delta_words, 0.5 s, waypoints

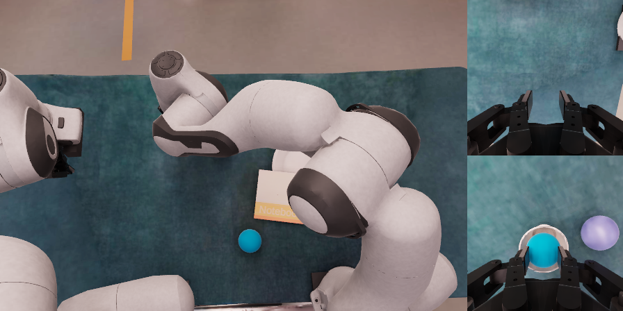R -135 1049 430, 0 100 -1, 89 0 -45, 35. L -366 857 273, 0 100 -3, 6 -3 -100, 36. Camera 1151, 0 95 31, 100 0 0

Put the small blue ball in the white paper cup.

R down 2 away 1 tipaway 0 close 35 L right 0
